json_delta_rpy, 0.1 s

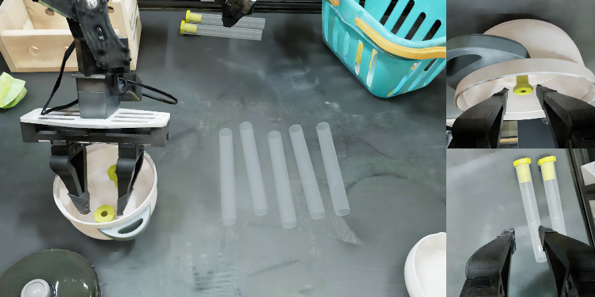R 318 -19 56, 21 36 -91, 95 -28 11, 25. L -46 131 38, -50 0 -87, -2 -100 1, 31. Camera -266 1 426, 62 -2 -78, 0 -100 2

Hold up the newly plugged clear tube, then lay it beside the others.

{"right": {"position": {"x": -11.1, "y": -5.6, "z": 0.6}, "rotation": {"roll": -0.5, "pitch": 1.3, "yaw": -3.8}, "grip": 0.37}, "left": {"position": {"x": -0.7, "y": -0.2, "z": -0.6}, "grip": 0.47}}
